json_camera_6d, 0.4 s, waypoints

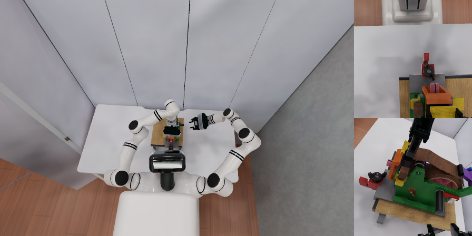R 101 47 1341, -62 20 76, -12 -98 16, 30. L -38 97 1285, -2 48 87, -100 -6 1, 37. Camera 1465, 0 -48 -88
{"right": {"position": [0.101, 0.047, 1.341], "rotation": [-0.778, -0.009, -0.629, -0.121, -0.979, 0.164], "gripper": 0.030}, "left": {"position": [-0.038, 0.097, 1.285], "rotation": [-0.060, 0.873, -0.485, -0.998, -0.063, 0.011], "gripper": 0.037}}

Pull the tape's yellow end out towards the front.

{"right": {"position": [0.101, 0.047, 1.341], "rotation": [-0.778, -0.007, -0.628, -0.123, -0.979, 0.163], "gripper": 0.030}, "left": {"position": [-0.041, 0.128, 1.274], "rotation": [-0.058, 0.857, -0.512, -0.998, -0.060, 0.013], "gripper": 0.000}}
